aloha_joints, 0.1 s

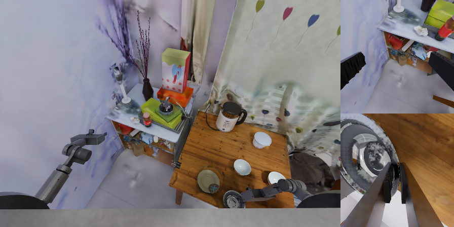R joints 78 -57 -94 -72 51 62 -3, 261 -441 54, -4 34 -94, 9 -93 -35, 9. L joints 82 82 -93 -80 12 43 -19, 641 514 237, 75 -3 -66, -1 -100 2, 96. Torso joints 340. Base. Camera 62 0 1104, 66 1 -75, 0 -100 -1
[1.437, 1.432, -1.621, -1.401, 0.211, 0.742, -0.324, 1.00, 1.365, -0.991, -1.634, -1.262, 0.891, 1.088, -0.049, 0.10, 0.340, 0.000, 0.000, 0.000]

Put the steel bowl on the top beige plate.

[1.437, 1.432, -1.621, -1.401, 0.211, 0.742, -0.324, 1.00, 1.352, -0.980, -1.626, -1.307, 0.889, 1.112, -0.023, 0.00, 0.340, 0.000, 0.000, 0.000]
